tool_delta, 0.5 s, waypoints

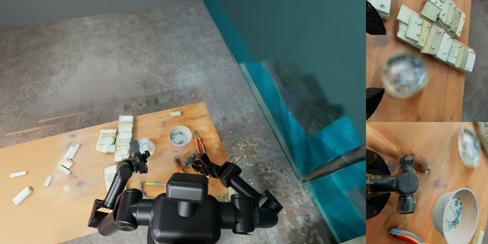R 120 1402 521, -51 73 47, 68 0 73, 28. L -262 1294 541, -22 80 56, 93 0 37, 85. Camera 1473, 2 85 53, 100 -2 0

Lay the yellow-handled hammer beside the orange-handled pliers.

R544632517473500528472 L500500500500500500501
